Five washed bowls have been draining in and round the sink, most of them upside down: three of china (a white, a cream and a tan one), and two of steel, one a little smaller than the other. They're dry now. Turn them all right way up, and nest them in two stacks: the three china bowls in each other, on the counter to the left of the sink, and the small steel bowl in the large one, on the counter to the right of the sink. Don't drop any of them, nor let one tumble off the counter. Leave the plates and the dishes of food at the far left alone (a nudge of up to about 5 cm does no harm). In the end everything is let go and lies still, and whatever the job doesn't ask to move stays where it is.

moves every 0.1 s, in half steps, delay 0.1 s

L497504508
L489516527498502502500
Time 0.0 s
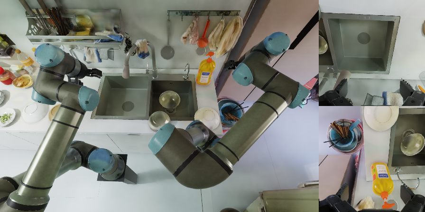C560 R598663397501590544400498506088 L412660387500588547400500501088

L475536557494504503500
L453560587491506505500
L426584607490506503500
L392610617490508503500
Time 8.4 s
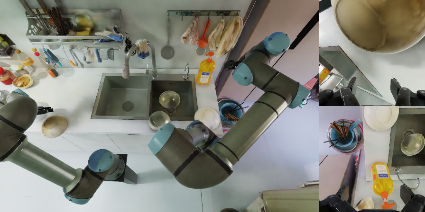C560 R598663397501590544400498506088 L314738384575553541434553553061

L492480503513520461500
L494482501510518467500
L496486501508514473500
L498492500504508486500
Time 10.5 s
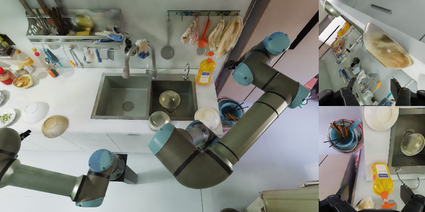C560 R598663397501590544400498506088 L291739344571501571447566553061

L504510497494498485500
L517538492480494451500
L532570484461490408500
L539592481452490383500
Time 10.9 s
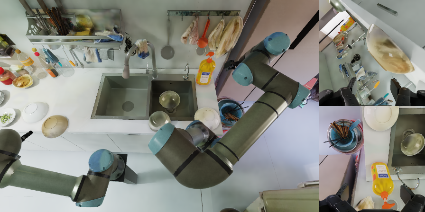C560 R598663397501590544400498506088 L293743343569493572459578546061

L535588480454494385500
L522564487468498417500
L511532493485500460500
L502510498495500489500
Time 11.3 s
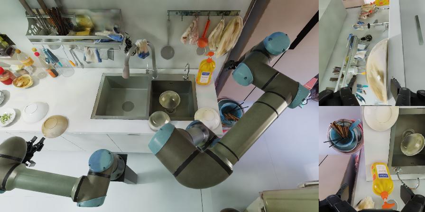C560 R598663397501590544400498506088 L298756340556473578514596523061

hold
hold
hold
hold
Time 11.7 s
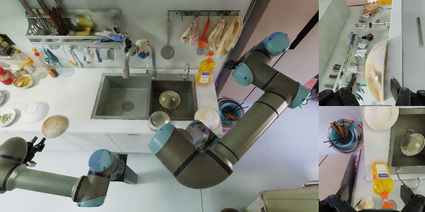C560 R598663397501590544400498506088 L298757340555473579516596522061

L507496509
L514494518
L517492524
L517492526
L517492524
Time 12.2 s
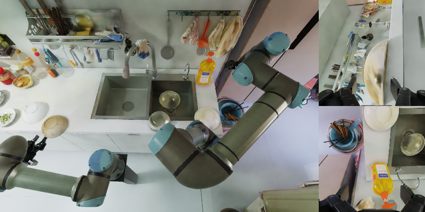C560 R598663397501590544400498506088 L300757342555473579516596522061

L517492526
L513486522502500500489
L512480520500500500489
L507472511500500500479
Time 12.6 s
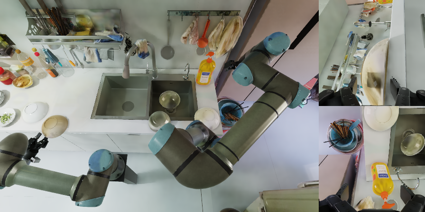C560 R598663397501590544400498506088 L303755346555472579516596523054

L501468504500500502489
L500468502500500502483
L502466502500500500493
L503466506500500500489
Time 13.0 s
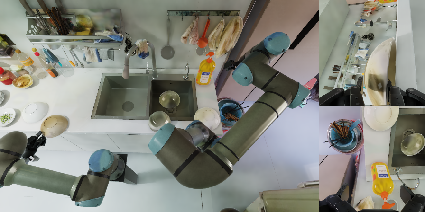C560 R598663397501590544400498506088 L304750347555473579516596522031

L503468508500500500495
L505468511500500502490
L507468509498500502494
L507468511498500504486
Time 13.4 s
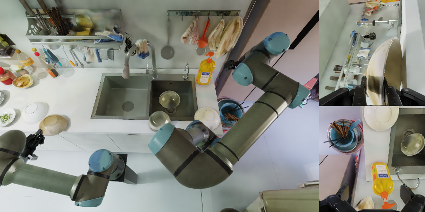C560 R598663397501590544400498506088 L305745349554473579515596522021

L507470511496502503491
L506470513498502504483
L508472513496500501485
L510472515498500502483
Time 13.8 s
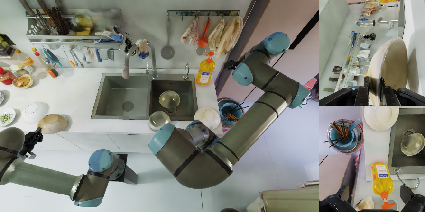C560 R598663397501590544400498506088 L306741350555475580514597520017

L510472515496500503483
L510472517
L510472515496500503490
L510474517
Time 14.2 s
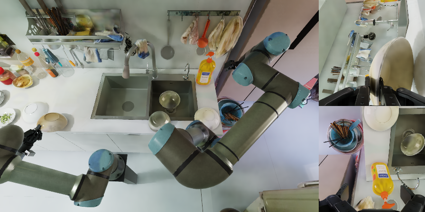C560 R598663397501590544400498506088 L308736353556478580513598518014

L510474515496500503490
L510476517
L512476518496500503490
L512476520
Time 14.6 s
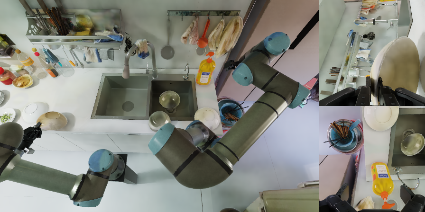C560 R598663397501590544400498506088 L309732355556480581511598516012

L514476520496500503490
L512478520
L514478520496500503491
L514480520
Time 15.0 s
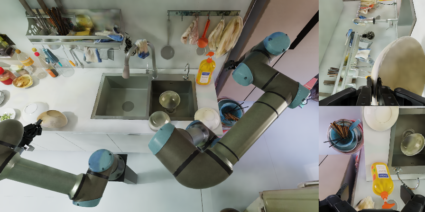C560 R598663397501590544400498506088 L312728359556483581510599514009

L515478522496500503492
L512482520
L510484517
L507482509497502506494
